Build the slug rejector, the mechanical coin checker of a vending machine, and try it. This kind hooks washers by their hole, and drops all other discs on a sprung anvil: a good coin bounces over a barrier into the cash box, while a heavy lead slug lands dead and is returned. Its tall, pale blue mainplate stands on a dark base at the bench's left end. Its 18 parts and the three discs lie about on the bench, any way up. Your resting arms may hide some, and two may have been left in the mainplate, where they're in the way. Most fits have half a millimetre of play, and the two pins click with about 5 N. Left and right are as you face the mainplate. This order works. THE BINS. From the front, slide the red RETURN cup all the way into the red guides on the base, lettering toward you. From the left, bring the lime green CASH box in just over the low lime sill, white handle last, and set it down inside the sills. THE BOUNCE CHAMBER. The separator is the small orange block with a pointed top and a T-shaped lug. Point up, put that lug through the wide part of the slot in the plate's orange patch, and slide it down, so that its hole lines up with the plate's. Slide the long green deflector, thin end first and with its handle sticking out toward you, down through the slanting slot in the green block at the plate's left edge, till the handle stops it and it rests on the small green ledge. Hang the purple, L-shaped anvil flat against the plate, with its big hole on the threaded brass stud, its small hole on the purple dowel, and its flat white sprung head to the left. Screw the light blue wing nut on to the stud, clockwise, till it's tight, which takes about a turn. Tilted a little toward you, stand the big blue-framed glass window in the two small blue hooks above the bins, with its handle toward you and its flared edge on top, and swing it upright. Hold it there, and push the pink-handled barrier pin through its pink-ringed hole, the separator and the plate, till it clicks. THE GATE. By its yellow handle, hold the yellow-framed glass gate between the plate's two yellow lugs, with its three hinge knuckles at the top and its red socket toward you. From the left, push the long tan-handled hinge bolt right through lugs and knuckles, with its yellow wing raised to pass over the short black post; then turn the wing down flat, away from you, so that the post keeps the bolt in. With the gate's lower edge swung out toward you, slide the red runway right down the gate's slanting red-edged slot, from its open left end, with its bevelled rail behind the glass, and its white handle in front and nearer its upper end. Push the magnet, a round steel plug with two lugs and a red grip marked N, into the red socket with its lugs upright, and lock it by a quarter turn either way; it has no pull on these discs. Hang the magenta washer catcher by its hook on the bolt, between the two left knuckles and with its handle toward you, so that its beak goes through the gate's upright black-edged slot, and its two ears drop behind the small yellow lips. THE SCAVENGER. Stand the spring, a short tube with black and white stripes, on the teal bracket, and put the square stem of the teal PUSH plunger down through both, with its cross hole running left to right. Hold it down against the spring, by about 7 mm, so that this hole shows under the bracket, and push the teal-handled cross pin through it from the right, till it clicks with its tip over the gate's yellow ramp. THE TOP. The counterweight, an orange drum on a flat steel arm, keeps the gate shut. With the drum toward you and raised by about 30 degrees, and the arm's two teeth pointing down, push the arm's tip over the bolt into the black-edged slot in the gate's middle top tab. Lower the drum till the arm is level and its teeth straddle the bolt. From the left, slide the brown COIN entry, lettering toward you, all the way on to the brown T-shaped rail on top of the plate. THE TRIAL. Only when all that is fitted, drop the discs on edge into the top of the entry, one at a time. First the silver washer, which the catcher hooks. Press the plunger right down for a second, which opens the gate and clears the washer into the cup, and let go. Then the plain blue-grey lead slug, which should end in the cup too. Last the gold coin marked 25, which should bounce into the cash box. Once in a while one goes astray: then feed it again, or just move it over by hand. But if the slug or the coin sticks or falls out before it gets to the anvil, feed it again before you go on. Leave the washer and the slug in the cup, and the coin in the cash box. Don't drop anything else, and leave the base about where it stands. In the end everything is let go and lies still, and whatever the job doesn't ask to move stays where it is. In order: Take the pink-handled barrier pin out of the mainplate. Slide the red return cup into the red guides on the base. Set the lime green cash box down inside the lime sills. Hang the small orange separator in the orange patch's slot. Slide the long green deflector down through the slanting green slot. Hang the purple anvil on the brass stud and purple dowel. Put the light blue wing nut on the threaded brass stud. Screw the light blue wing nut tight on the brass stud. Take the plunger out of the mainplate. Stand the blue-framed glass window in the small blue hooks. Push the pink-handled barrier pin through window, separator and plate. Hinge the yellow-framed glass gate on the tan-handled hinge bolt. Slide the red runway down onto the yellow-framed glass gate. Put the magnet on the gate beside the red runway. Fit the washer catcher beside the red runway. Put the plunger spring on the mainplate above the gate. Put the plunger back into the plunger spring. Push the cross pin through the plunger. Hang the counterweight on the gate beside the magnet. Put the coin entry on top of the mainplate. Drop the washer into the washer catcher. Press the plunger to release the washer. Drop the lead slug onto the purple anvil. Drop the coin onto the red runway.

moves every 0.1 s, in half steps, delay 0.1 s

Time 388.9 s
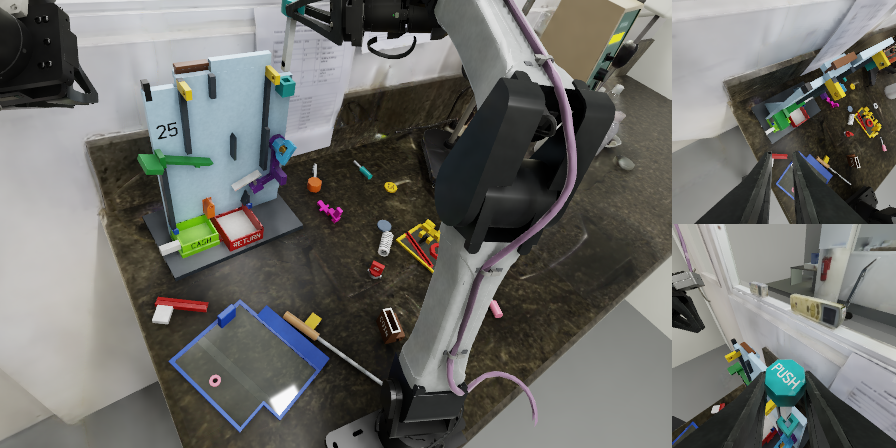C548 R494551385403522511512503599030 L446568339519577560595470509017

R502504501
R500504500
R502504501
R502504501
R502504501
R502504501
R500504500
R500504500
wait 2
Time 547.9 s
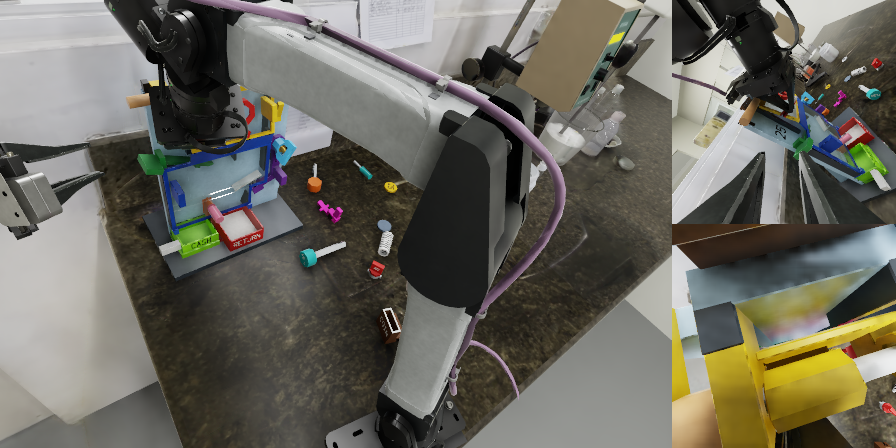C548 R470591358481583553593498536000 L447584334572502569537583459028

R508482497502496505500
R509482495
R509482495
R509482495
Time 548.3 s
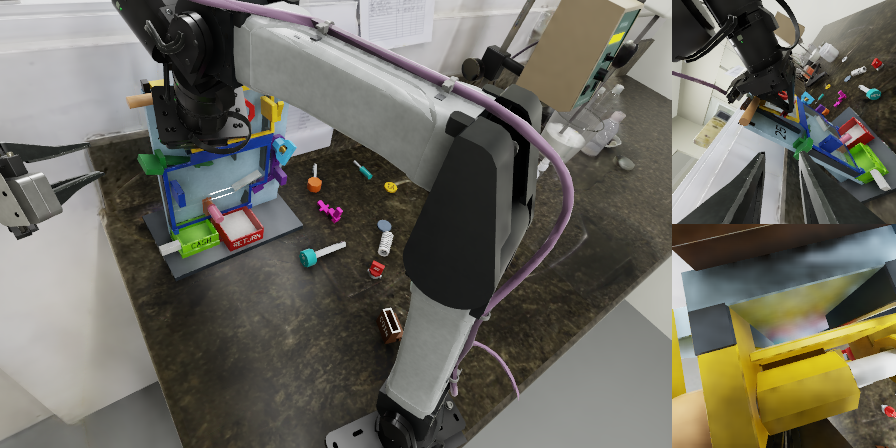C548 R470590358480583553593499537000 L447584334572502569537583459028

R511482496
R508484497
R505488498
R503496499
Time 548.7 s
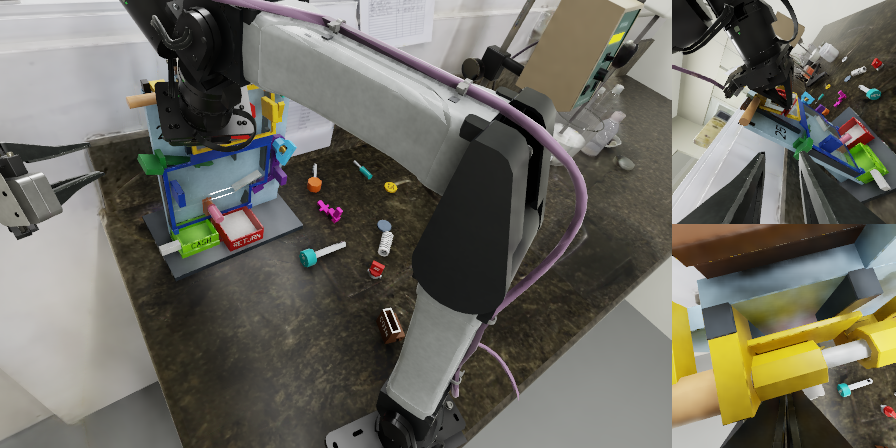C548 R471588358478582553593500538000 L447584334572502569537583459028

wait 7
R502496490
R505490480497502496500
R508480473
R513472468497500496500
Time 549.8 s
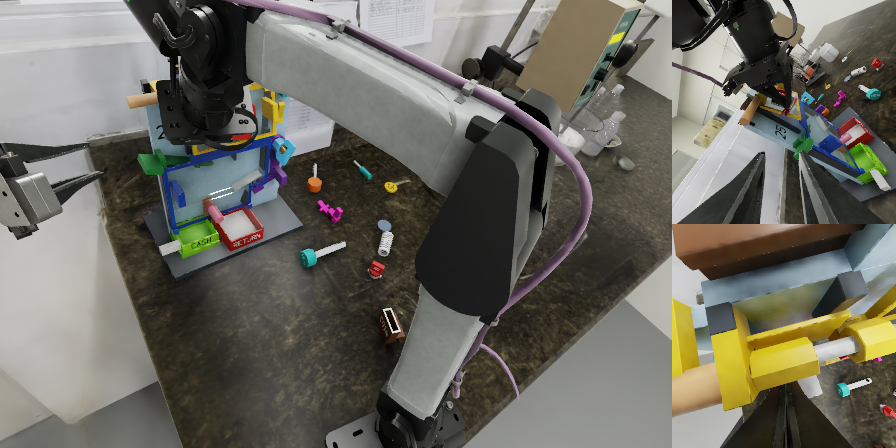C548 R471588357479583552593500538000 L447584334572502569537583459028

R518464466499498497500
R521458465498494499500
R530462463496488498500
R537470460495482497500
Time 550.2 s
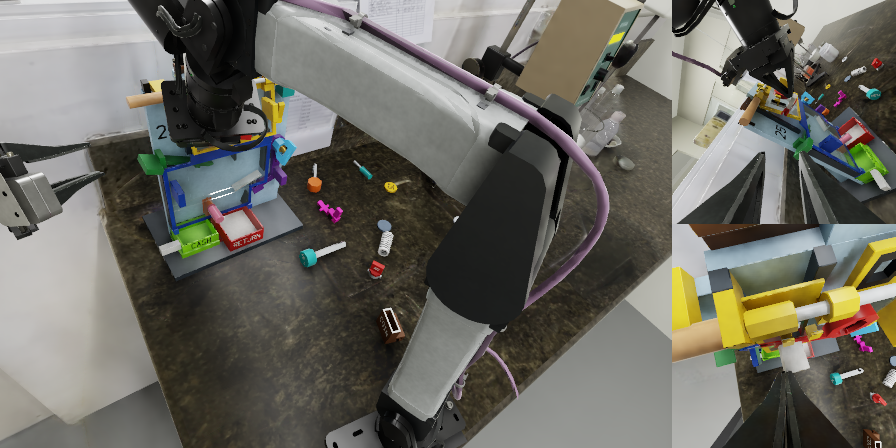C548 R476583352480584551592498540000 L447584334572502569537583459028

R553490458492474494514
R568512459487468490508
R554518470487472490505
R547526476486470491500
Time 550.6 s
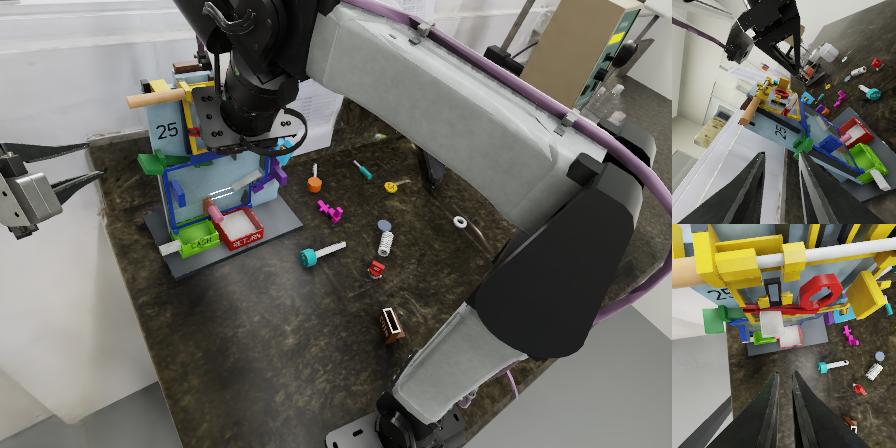C548 R487583348480586546588495548007 L447584334572502569537583459028

R546534477486466491500
R554540479486466491500
R556538484488466492508
R552536487488466492508
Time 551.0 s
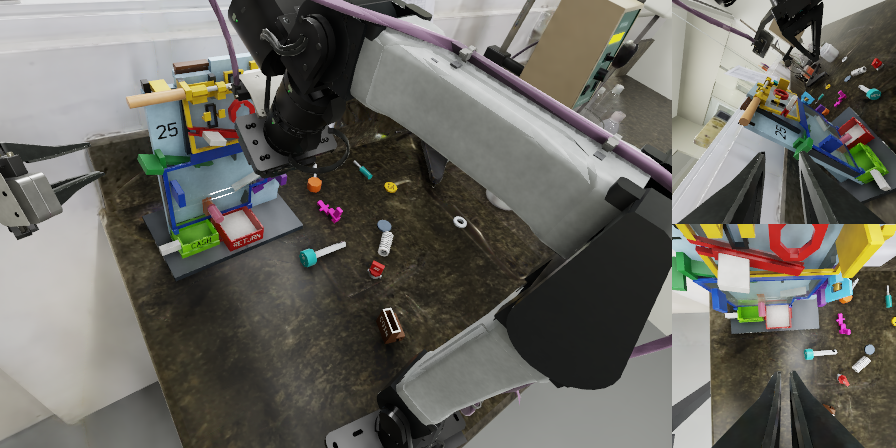C548 R498590346481591538581493558010 L447584334572502569537583459028

R553542491488466492505
R552544493488466492505
R552546493488466492505
R551544495490464493500
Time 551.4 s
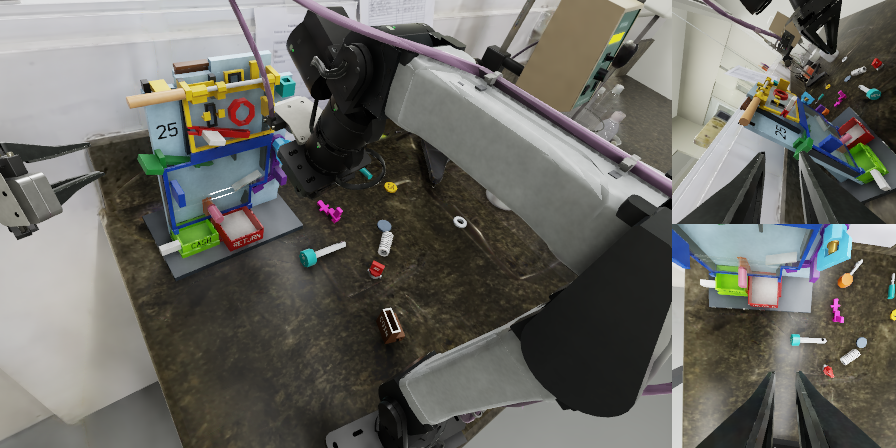C548 R511598346484594530574491566019 L447584334572502569537583459028

R527528495492470498500
R528528497492472498506
R534532498493472497506
R550546497490472493500
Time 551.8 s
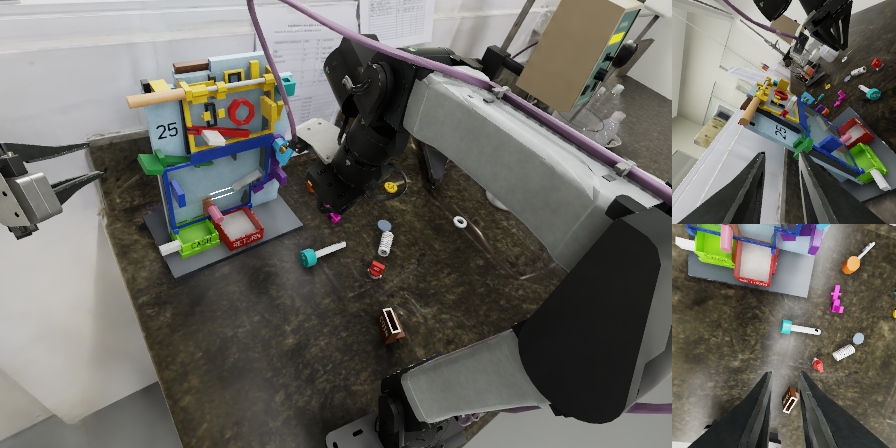C548 R520603346486596524566491574024 L447584334572502569537583459028

R534532498493476497500
R530530501493474497505
R532536506493474497505
R548550505489474495500
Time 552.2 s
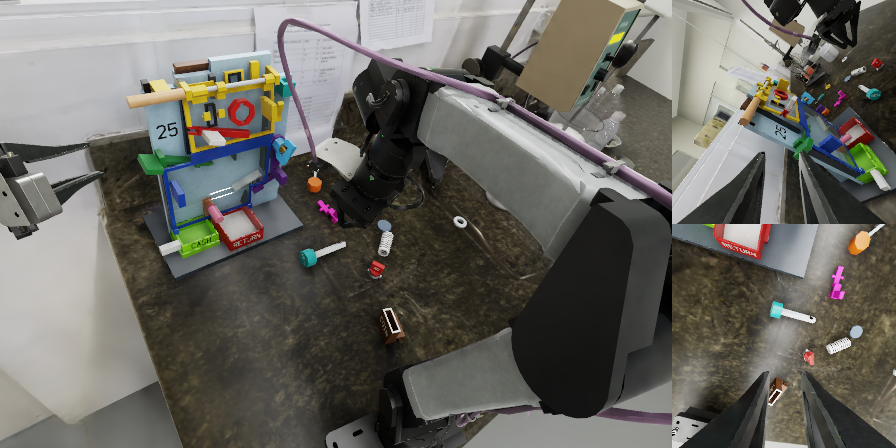C548 R529609347490597520560490580028 L447584334572502569537583459028

R533542505488478497500
R530546507488478497500
R532552513489478495500
R542564513486478493500
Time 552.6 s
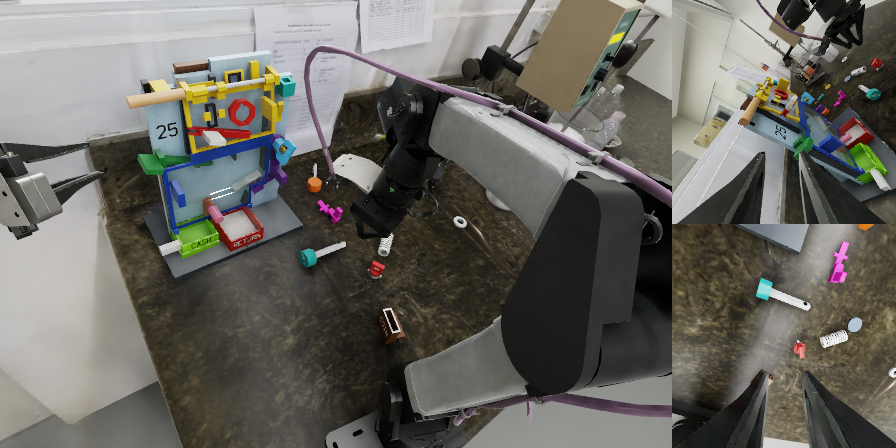C548 R538615348494599516553490584028 L447584334572502569537583459028

R529550509489482495500
R523546513491484496500
R519544516493486497500
R522550515488488497500
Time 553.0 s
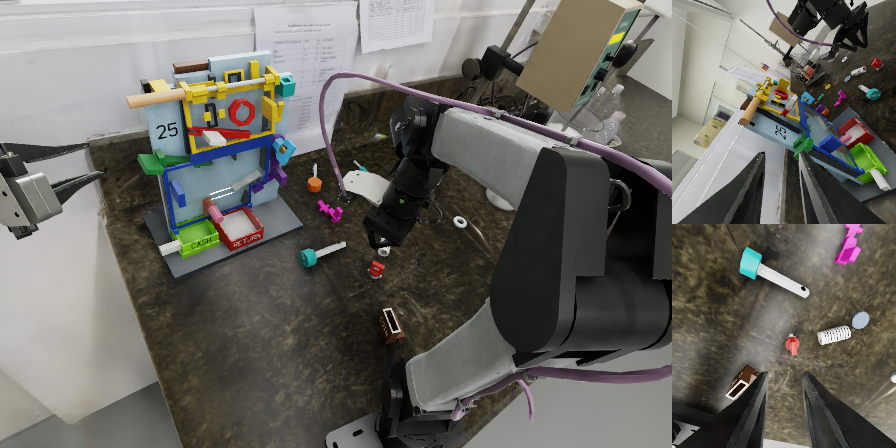C548 R544622351497599512548491587028 L447584334572502569537583459028

R521550512488490497500
R508534506492490498500
R504528502491494500500
R501528498490496502500
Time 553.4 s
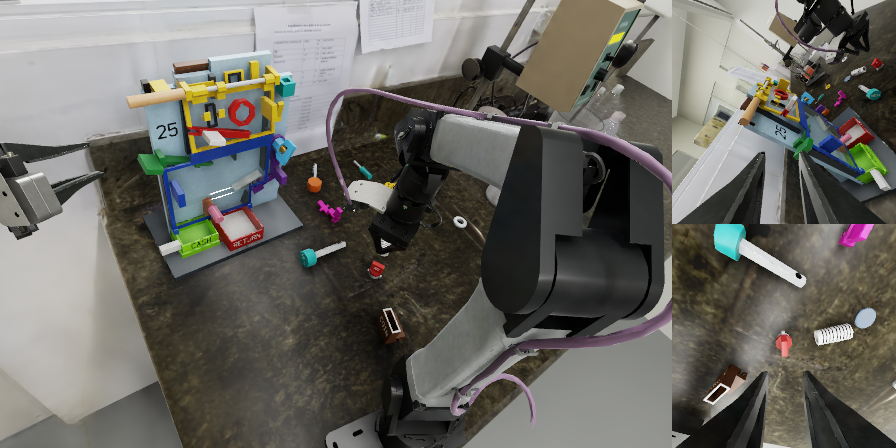C548 R548628352500600509545492589028 L447584334572502569537583459028

R502532496488498503500
R502530496488498503500
R500528496488498501500
R500528496488498501500
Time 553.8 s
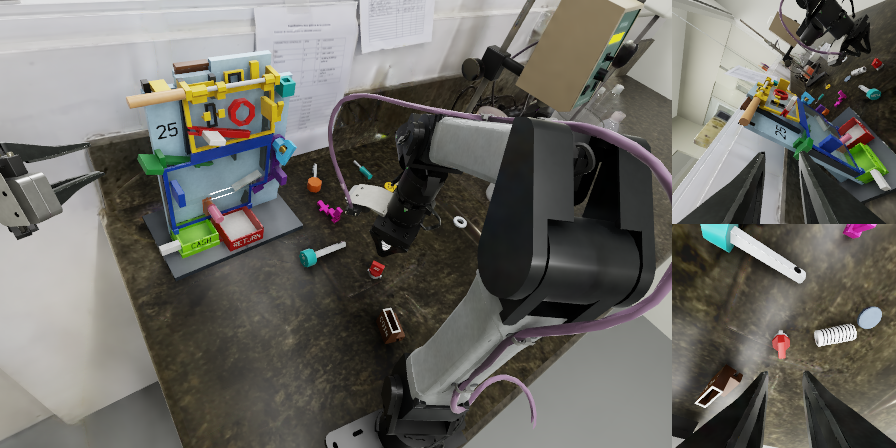C548 R549631353500600506545494589028 L447584334572502569537583459028

R500528496488498501500
R499524493489498504500
R497518492489498504500
R493514492491498505500
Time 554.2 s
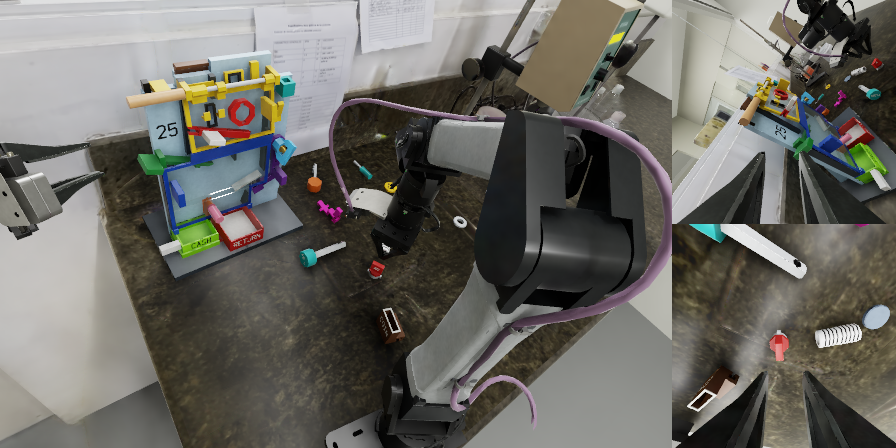C548 R550633353501600505544495589029 L447584334572502569537583459028

R491514491491498505500
R491512491491498505500
R491512491491498505500
R491510491492500503500
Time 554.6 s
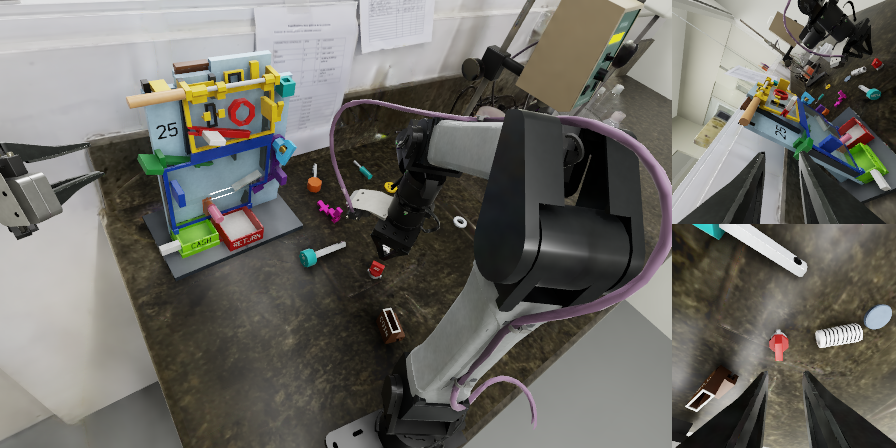C548 R550634353501600503544497590029 L447584334572502569537583459028

R492504494496500505500
R492500494
R495498496
R495498497
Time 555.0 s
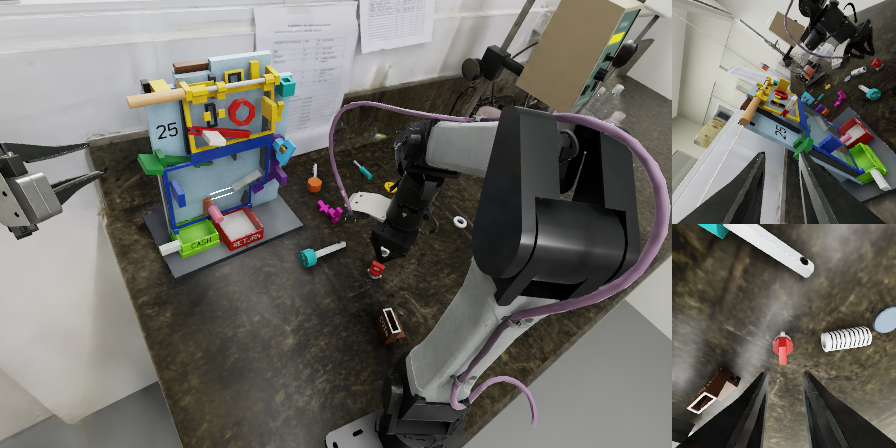C548 R550635353499600502544499590029 L447584334572502569537583459028

R498498499
hold
hold
hold
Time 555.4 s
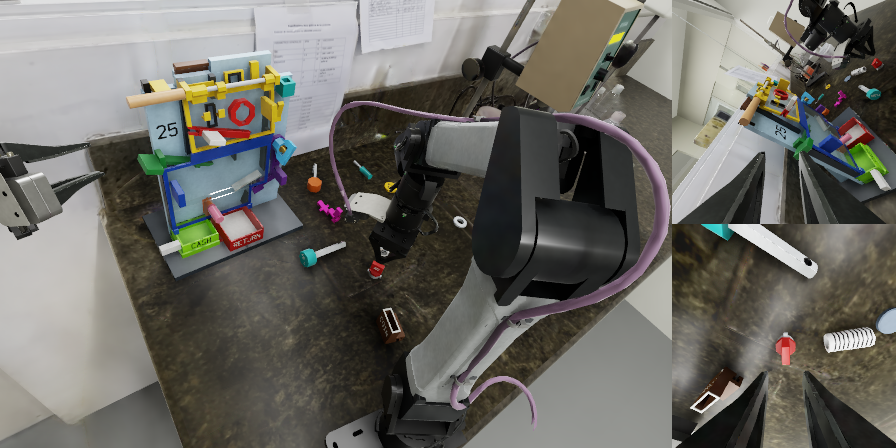C548 R549635352499600501544500590029 L447584334572502569537583459028

R500516509503498499500
R502530514507496499500
R503538517507496499500
R502542510
R502536510
R501530507
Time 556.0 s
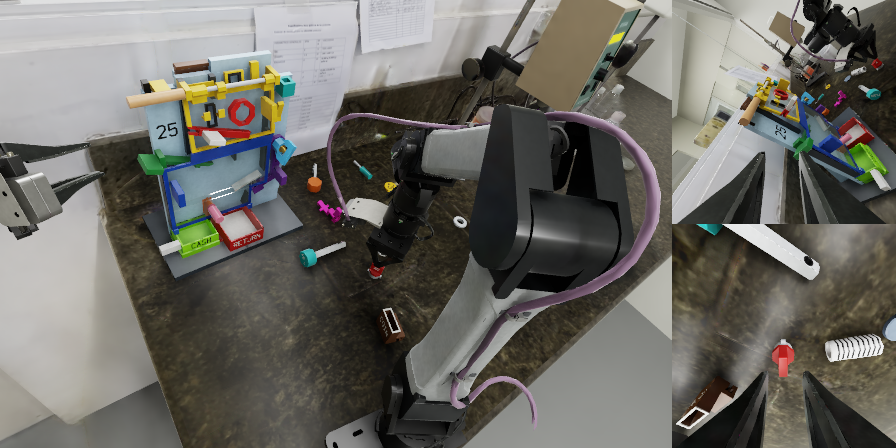C548 R549640353499600502543499590029 L447584334572502569537583459028

R502528505503498499500
R502522505
R502520501500498500500
R502520496498498499500
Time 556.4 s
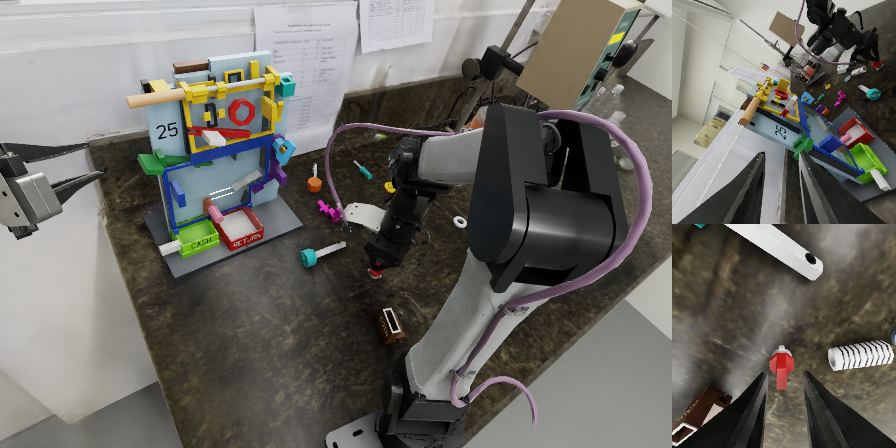C548 R549642353499600503543498590029 L447584334572502569537583459028

R502522492
R502522492496498498500
R501516494
R501512498
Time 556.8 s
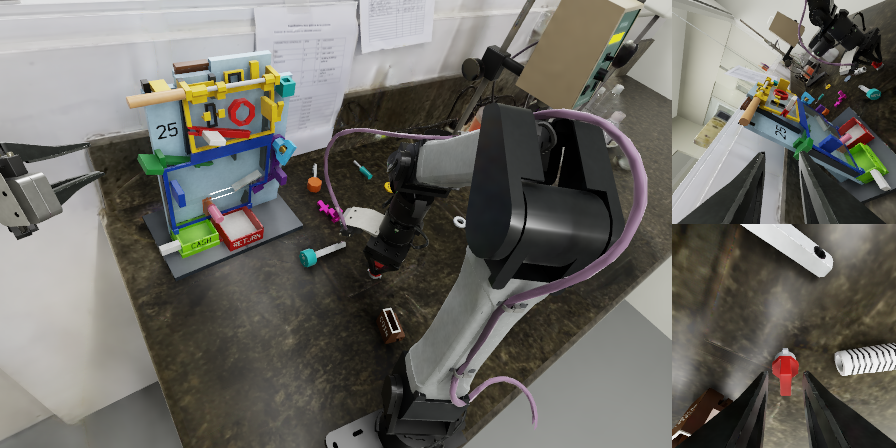C548 R549644352499600501543500590029 L447584334572502569537583459028

R503508499
R503508499
R503508499
R503508499
R503508499
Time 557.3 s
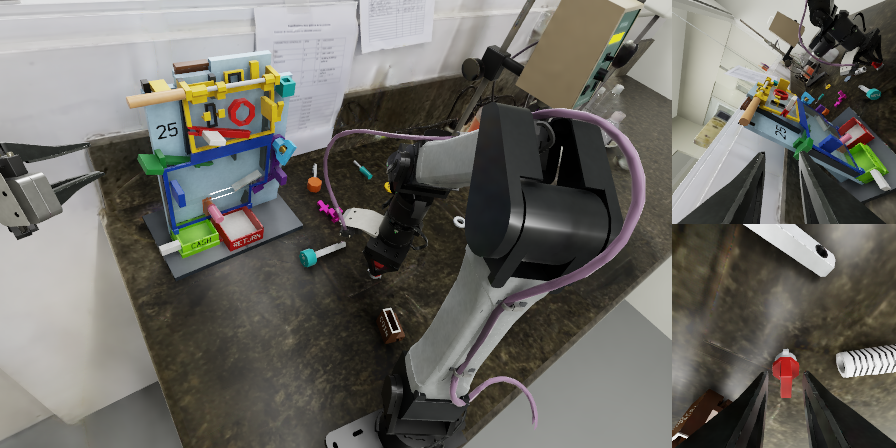C548 R549645352499600501543500590029 L447584334572502569537583459028

R503506499
hold
hold
hold
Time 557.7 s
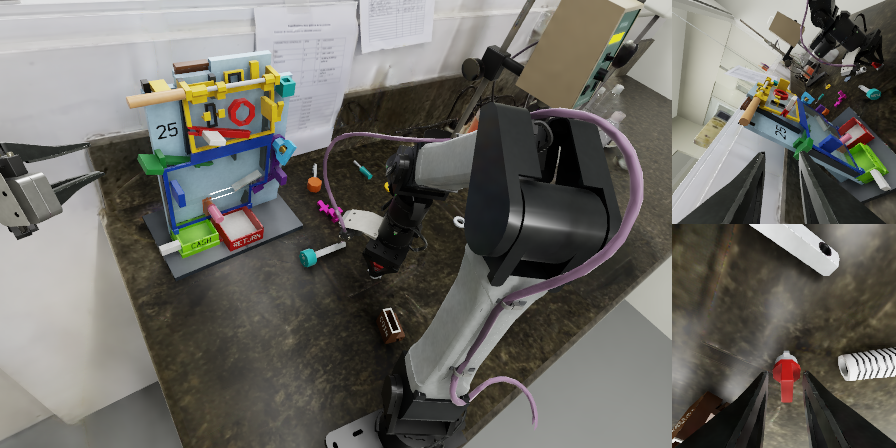C548 R549645352499600501543500590029 L447584334572502569537583459028

R503500499500500500472
R501500498500500500472
R501500498500500500490
R500498500500500500492
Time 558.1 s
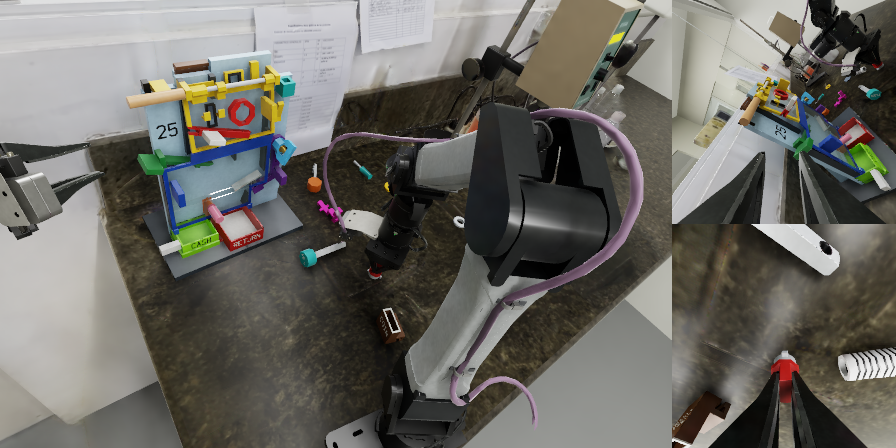C548 R550646352499600501543500591009 L447584334572502569537583459028

R500500500500500500492
R500500500500500500492
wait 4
R498482495497500501492
R496466489496500503492
R486452491502502510492
R476436500510504516492
R455432506522506528492
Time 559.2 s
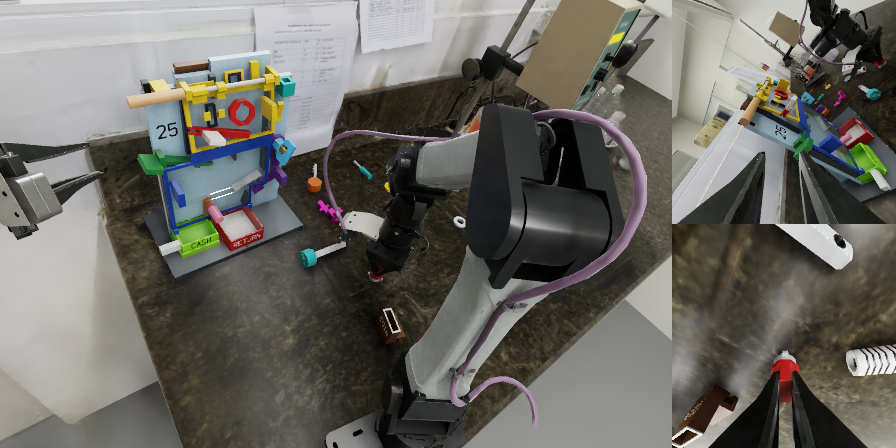C548 R548641350496600501543500590009 L447584334572502569537583459028

R442436501529508538492
R431442492530510545492
R426446488530510549492
R423442495531512552492
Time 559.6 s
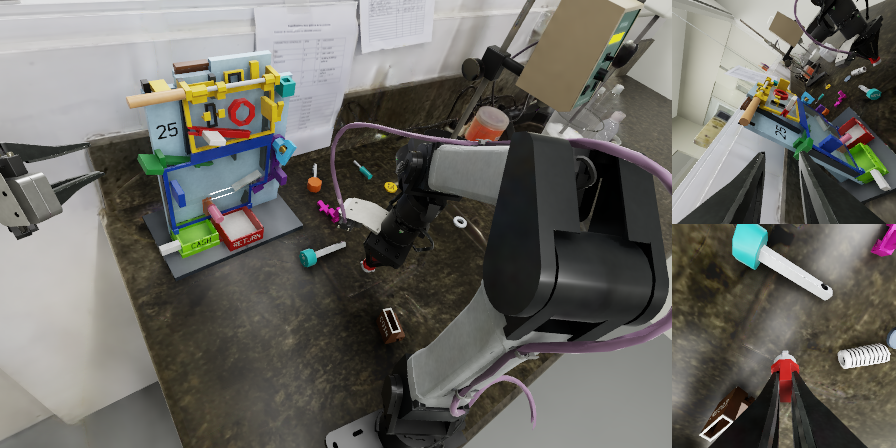C548 R542635348482597513546497589009 L447584334572502569537583459028

R423438499533512553492
R422432506534512554492
R421428507534510554492
R419422513534510554492
